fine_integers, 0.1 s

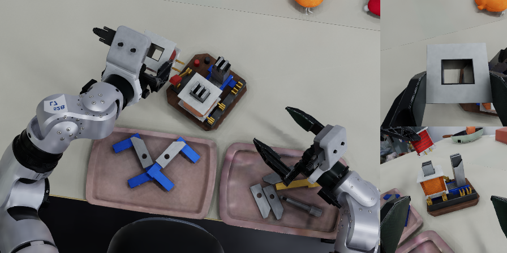R 307 -126 100, 58 81 -8, 78 -58 -25, 82. L 385 86 144, 77 -31 -56, -33 -94 6, 56. Camera 84 -18 916, 24 3 -97, 14 -99 0
30745,-12625,9980,-17602,-6366,-14244,8180,38483,8608,14389,25707,-3914,13465,5604

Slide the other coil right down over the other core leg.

30744,-12618,9951,-17613,-6376,-14224,8180,39631,5116,15403,25121,-5142,13127,1515
